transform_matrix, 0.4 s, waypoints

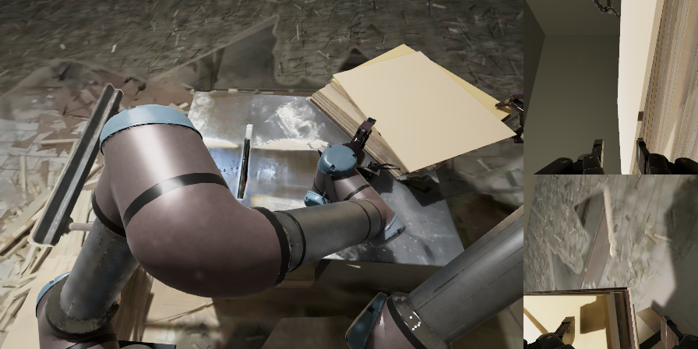R 754 -708 100, 63 32 -71, -63 -32 -70, 88. L 657 -268 152, 85 -52 0, 0 0 -100, 37. Camera 92 -4 759, 53 6 -84, 6 -100 -3
right matrix: 0.450 -0.634 0.629 0.754 -0.893 -0.321 0.315 -0.708 0.002 -0.704 -0.710 0.100; gripper: 0.088
left matrix: -0.521 0.001 0.854 0.657 -0.854 0.000 -0.521 -0.268 0.000 -1.000 0.001 0.152; gripper: 0.037

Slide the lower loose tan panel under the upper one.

right matrix: 0.451 -0.633 0.629 0.754 -0.893 -0.323 0.314 -0.708 0.004 -0.704 -0.711 0.100
left matrix: -0.536 0.000 0.844 0.660 -0.844 0.006 -0.536 -0.301 -0.006 -1.000 -0.003 0.132
